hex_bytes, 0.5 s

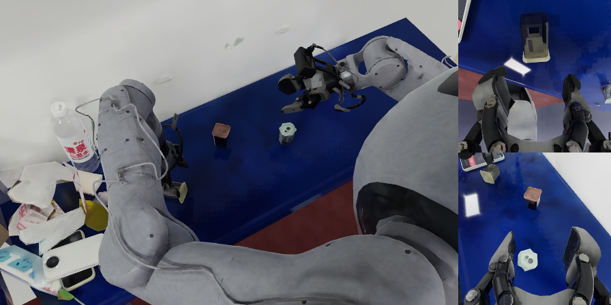R 135 725 652, -88 47 -3, -3 0 100, 69. L -123 792 456, 27 96 -6, 32 -4 95, 69. Camera 868, 0 83 56, 100 0 0

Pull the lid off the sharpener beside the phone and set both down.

8008007FF7FD7FC8006EC80E7FB83A83773E75E6F5
